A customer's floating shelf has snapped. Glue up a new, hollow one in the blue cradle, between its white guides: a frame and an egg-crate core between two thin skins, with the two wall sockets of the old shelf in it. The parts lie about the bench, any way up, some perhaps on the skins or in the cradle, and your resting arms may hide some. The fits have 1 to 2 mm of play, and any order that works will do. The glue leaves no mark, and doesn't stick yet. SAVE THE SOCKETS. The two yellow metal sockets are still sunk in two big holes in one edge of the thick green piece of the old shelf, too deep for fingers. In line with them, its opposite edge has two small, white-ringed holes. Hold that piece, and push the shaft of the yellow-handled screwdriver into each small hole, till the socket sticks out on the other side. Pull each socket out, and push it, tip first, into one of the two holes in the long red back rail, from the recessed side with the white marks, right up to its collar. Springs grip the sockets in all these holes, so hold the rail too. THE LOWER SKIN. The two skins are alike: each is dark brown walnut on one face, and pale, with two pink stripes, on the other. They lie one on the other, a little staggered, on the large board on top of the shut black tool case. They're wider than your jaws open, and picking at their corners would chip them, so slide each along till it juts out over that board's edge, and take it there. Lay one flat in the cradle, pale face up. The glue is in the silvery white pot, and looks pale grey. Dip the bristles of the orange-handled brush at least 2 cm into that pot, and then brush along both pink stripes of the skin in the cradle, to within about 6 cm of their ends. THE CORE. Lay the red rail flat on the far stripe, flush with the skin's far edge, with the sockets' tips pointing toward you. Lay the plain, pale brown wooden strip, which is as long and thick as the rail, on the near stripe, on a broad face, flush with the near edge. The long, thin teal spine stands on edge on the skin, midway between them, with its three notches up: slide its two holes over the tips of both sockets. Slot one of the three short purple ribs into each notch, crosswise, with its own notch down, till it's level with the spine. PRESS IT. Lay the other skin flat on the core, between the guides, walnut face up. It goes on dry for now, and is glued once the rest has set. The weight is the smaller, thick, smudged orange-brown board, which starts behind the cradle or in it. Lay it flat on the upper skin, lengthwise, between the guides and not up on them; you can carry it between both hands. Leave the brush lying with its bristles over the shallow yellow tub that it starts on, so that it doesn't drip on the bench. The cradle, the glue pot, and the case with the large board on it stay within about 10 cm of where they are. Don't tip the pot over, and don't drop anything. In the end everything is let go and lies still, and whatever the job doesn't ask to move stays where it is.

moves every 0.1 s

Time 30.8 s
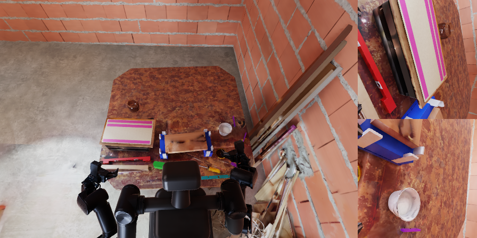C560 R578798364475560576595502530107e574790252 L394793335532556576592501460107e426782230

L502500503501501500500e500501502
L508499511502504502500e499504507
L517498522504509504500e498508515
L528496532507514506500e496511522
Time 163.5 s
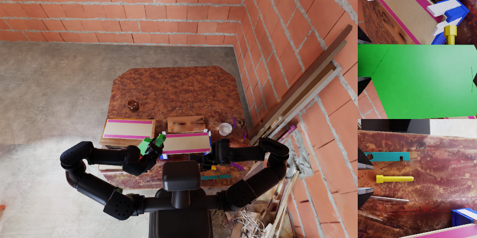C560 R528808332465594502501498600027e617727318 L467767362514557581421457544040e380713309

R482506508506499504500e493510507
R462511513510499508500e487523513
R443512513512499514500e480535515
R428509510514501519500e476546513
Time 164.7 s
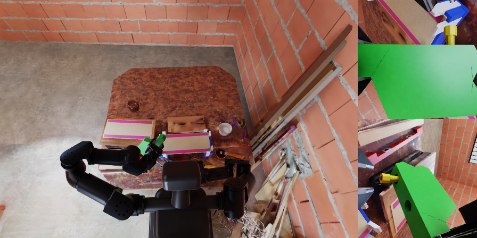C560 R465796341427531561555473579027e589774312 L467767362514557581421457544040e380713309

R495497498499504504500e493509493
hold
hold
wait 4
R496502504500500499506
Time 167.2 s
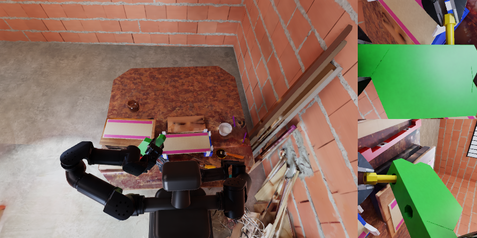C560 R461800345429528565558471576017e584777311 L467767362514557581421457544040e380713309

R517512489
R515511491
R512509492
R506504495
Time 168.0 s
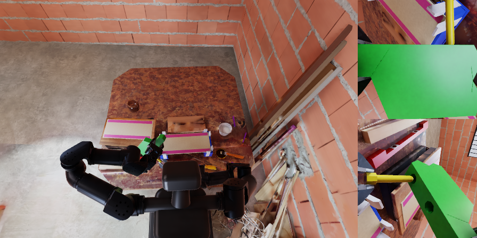C560 R468804341429528565558471576017e591776308 L467767362514557581421457544040e380713309

R505504495
R505503496
R505503495
R503502496
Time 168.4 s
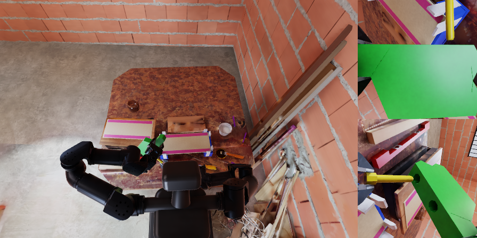C560 R470805341429529565558471576017e593776307 L467767362514557581421457544040e380713309

R501502497
hold
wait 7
R502499502499501500490e501500499
R508499506497503501490e504500496
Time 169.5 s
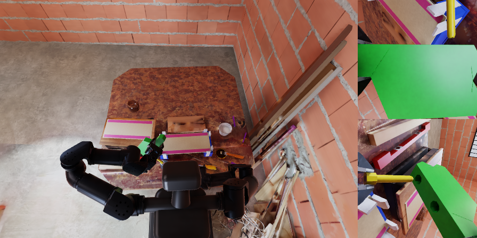C560 R471805340430530565559472576017e594776306 L467767362514557581421457544040e380713309

R517499513495507502490e509499491
R526499518493510502490e513498485
R534498521491512503490e517497481
R543498524490515504490e521495477
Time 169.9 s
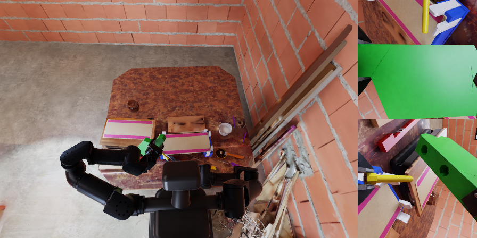C560 R481805348439535571570483569017e600774300 L467767362514557581421457544040e380713309

R551498524490516504490e523492474
R556498522489516503490e525489473
R560497519489517502490e526485473
R562494516491516502490e526482473
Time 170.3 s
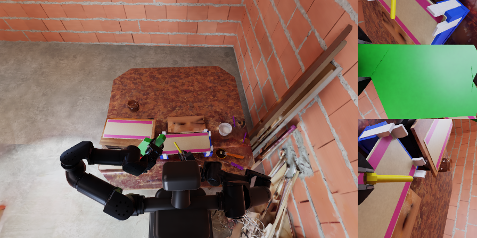C560 R504803357454545577585497553017e610769290 L467767362514557581421457544040e380713309

R561492512492514502490e527478473
R558490508493513501490e525475476
R553487504494511499490e523473480
R547486501494509499490e521471483
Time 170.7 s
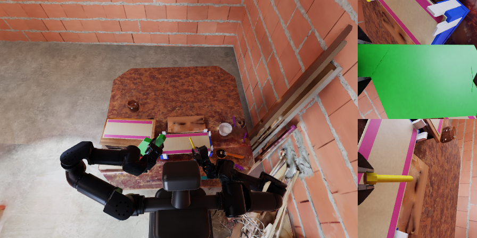C560 R526799361467553578593503538017e620759282 L467767362514557581421457544040e380713309

R540484499495507499490e519471486
R532484497496505498490e516471490
R524485495497504498490e513474493
R518486495498503498490e510477496
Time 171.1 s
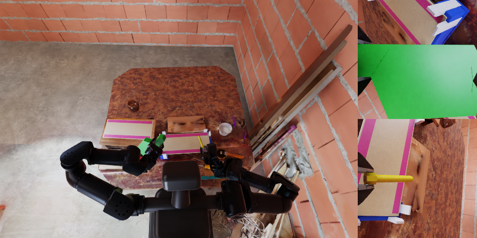C560 R537792360473558577595503531017e626748278 L467767362514557581421457544040e380713309

R512489495498501498490e508480498
R508492496e506485499
R505495498499500499490e503492499
R502499499e501497500
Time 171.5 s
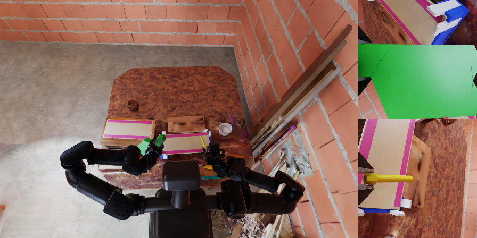C560 R540790359474560576595502530017e628743278 L467767362514557581421457544040e380713309

hold
hold
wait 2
L500507498498501502490e503500505
L502527493491503508490e511503515
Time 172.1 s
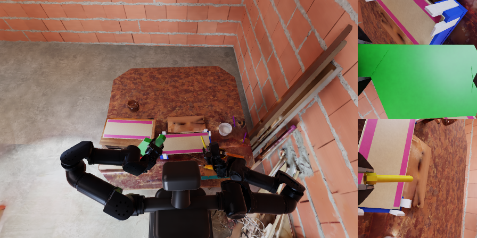C560 R540789359474560576595502530017e628743278 L467770361513560579423456546040e382713311

L504551484483507515490e521508528
L505567473477511520490e531515536
L506576459472514523490e540522540
L507576446470518523490e548529540
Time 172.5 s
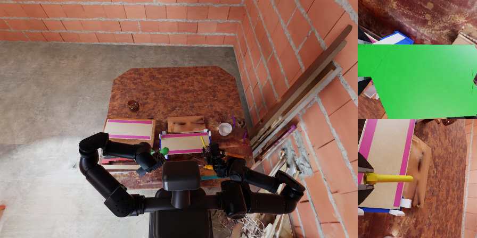C560 R540789359474560576595502530017e628743278 L469797348503586551446459573040e394720325

L507569436468521523490e553535535
L507557431469521521490e556539529
L509543434472521517490e555539520
L508530440475519514490e548536512
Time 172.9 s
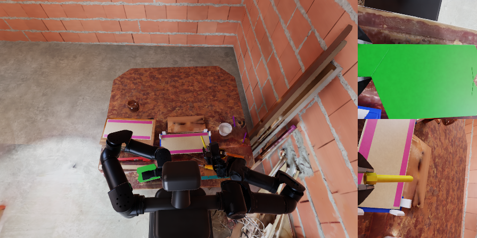C560 R540789359475560576595502530017e628743278 L472818322487599511481486597040e414733337

L507519452480515510490e538528506
L505510470488509505490e523517502
L502503487495503502490e509507500
L500501495
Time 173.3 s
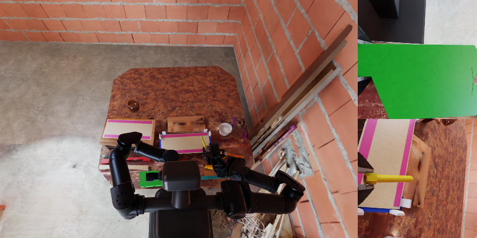C560 R540789359475560576595502530017e628743278 L474821312481598499491500600040e423740338

L500500498
L500500498
L500500498
L500499498
L500499498
hold
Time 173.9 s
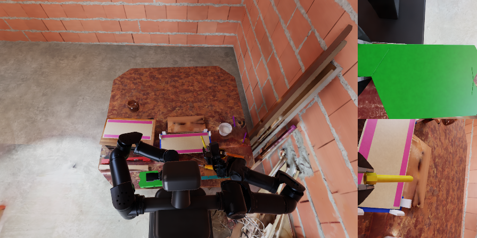C560 R540789359475560576595502530017e628743278 L474821312481598498491500600040e424741338

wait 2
L499506500
L499512500
L500515499
L500510498
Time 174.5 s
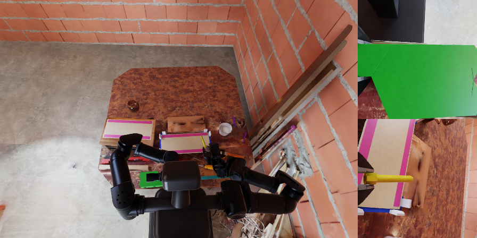C560 R540789359475560576595502530017e628743278 L474825312481598498492500600040e424743337

L500510498
L500512500e503501500
L500508499e503497502
hold
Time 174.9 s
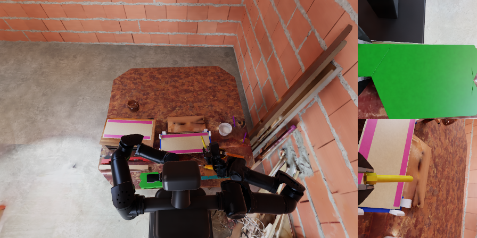C560 R540789359475560576595502530017e628743278 L474829311481598498492501600040e425744337

hold
L500500501501500500514
L500500501501500500512
L501500500500500500510
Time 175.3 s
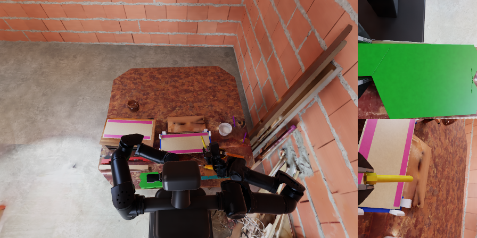C560 R540789359475560576595502530017e628743278 L474829312481598498492500600049e425744337

hold
hold
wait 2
L500495500
L501489500
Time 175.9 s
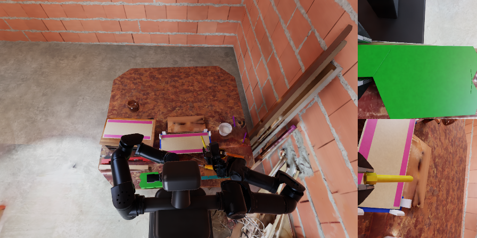C560 R540789359475560576595502530017e628743278 L474827311481598498492501600051e425743338

L502485501
L502485502
L501485502
L502485502
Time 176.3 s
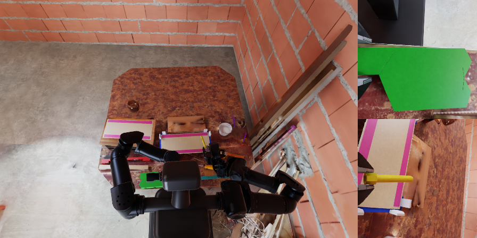C560 R540789359475560576595502530017e628743278 L475821311481598498492501600051e425738339

L502485502
L502488501
L501494501
L501498501
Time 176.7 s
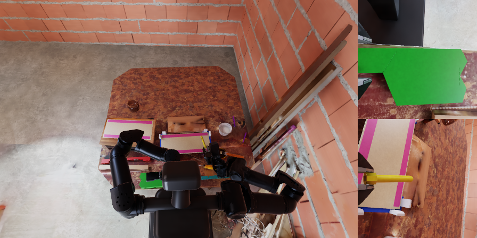C560 R540789359475560576595502530017e628743278 L475818311481598498492500600051e425735340

hold
hold
L496499503e496495500
L485497511502500501500e489484501
L469494522504499502500e480469500
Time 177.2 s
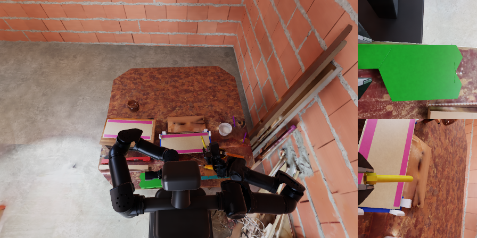C560 R540789359475560576595502530017e628743278 L471817314481598499492499600051e423730340

L458490529505498503500e472457497
L452485532506497503500e469449492
L451481530506497503500e467447487
L454478526505497502500e468451482
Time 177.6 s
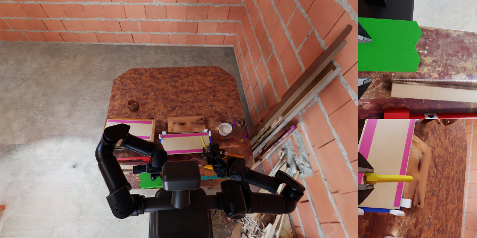C560 R540789359475560576595502530017e628743278 L453812324477597504489493599051e411712336

L461479520503497501500e471458479
L470482514503498500500e477468481
L482488509e486480487
L493495503e494492494
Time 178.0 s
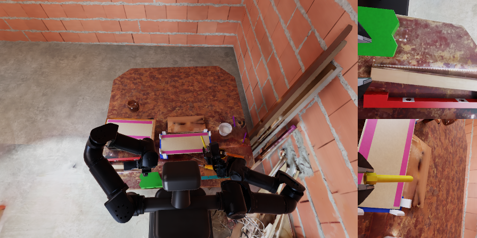C560 R540789359475560576595502530017e628743278 L443806328477597506487491599051e404701330

L498499501
hold
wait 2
L498501501e499500499
L496504506500499500500e499499499
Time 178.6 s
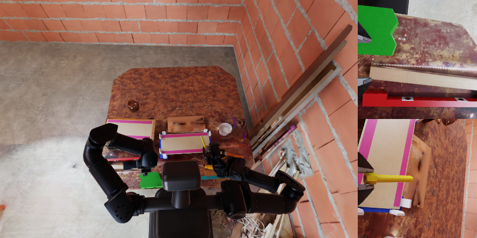C560 R540789359475560576595502530017e628743278 L442806329477597506487490599051e403700329

L493509511500498500500e498499499
L489513517500497500500e498499498
L484515520e497498497
L479516523e496497496
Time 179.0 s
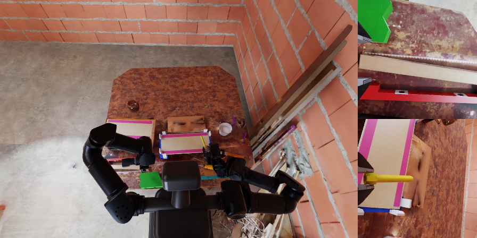C560 R540789359475560576595502530017e628743278 L437812336477597506485491598051e402700329

L474515525499499501500e495497496
L470514525498500502500e495497496
L467512525498501503500e495497496
L464510522497502504500e495497496
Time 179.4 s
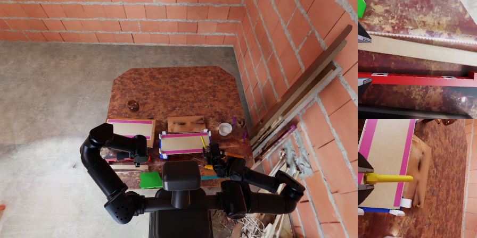C560 R540789359475560576595502530017e628743278 L425817346475597503487493599051e401699327

L462507519497503504500e495497495
L462504516497503505500e495497495
L464502512496502506500e496498496
L470501510497502505500e497498497
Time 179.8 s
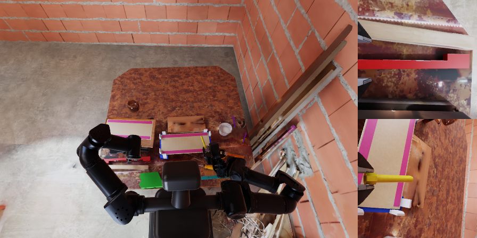C560 R540789359475560576595502530017e628743278 L412819352469595500492498600051e399698326

L477500507498502504500e498498497
L486499503e498498498
L494499501e499499499
hold
